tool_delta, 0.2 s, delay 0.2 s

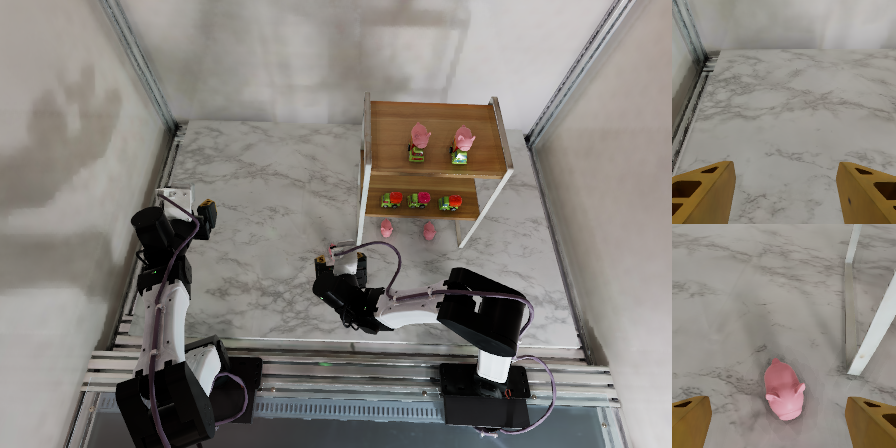R 22 901 397, -15 45 88, 99 3 16, 68. L -308 766 472, 5 36 93, 100 0 -5, 49. Camera 978, 2 88 48, 100 -2 0

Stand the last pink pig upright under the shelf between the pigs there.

R492500501496500497501 L500500500500500500501
